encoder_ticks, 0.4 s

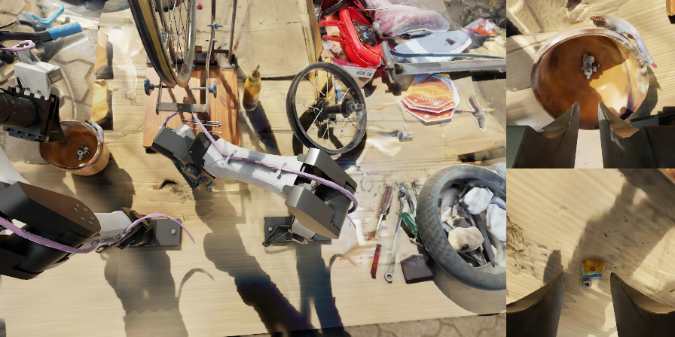R joints 62 101 67 -43 6 26, 158 63 17, 20 15 -97, 58 -81 -1, 45. L joints 38 85 81 -74 15 52, 225 386 153, 32 -8 -94, -25 -97 0, 18. Camera -6 0 712, 26 -13 -96, -3 -99 12
2754,3198,2815,1557,2117,2343,45,2485,3011,2968,1203,2223,2635,18

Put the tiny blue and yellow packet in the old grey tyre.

2752,3208,2791,1567,2122,2364,45,2485,3011,2968,1203,2223,2635,18
